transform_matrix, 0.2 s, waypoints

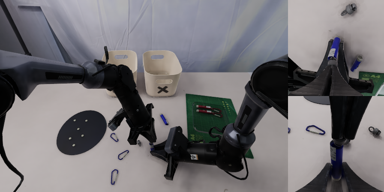R 220 -40 24, 30 81 -50, 93 -35 -1, 12. L 232 -25 89, -29 -43 -86, 93 -34 -14, 2. Camera -9 1 493, 74 -1 -68, -1 -100 0
right matrix: 0.186 0.935 0.302 0.220 0.468 -0.355 0.810 -0.040 0.864 -0.010 -0.503 0.024; gripper: 0.012
left matrix: 0.230 0.929 -0.289 0.232 0.838 -0.340 -0.427 -0.025 -0.495 -0.144 -0.857 0.089; gripper: 0.002

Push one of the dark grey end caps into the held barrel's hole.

right matrix: 0.199 0.935 0.295 0.219 0.483 -0.355 0.800 -0.041 0.853 -0.017 -0.522 0.021; gripper: 0.000
left matrix: 0.228 0.926 -0.300 0.226 0.840 -0.343 -0.421 -0.025 -0.492 -0.156 -0.856 0.081; gripper: 0.000
